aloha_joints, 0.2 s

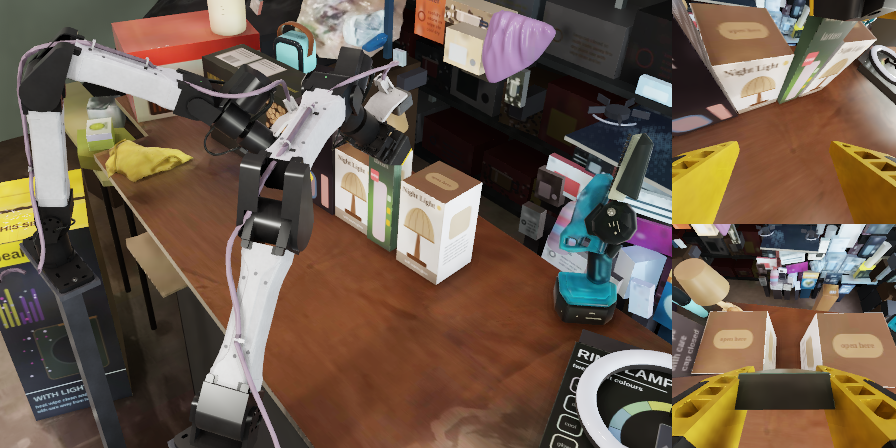R joints 31 135 142 -56 19 20, 538 -50 232, 70 4 -71, 6 -100 0, 60. L joints -28 99 74 -17 8 -15, 417 60 179, 59 -46 -67, -39 -88 27, 91. Camera -256 -856 884, 52 62 -59, 77 -64 0
[-0.495, 1.727, 1.285, -0.295, 0.139, -0.258, 0.97, 0.536, 2.359, 2.485, -0.977, 0.336, 0.351, 0.64]

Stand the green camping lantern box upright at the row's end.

[-0.495, 1.727, 1.285, -0.295, 0.139, -0.258, 0.97, 0.524, 2.402, 2.543, -1.004, 0.337, 0.357, 0.20]
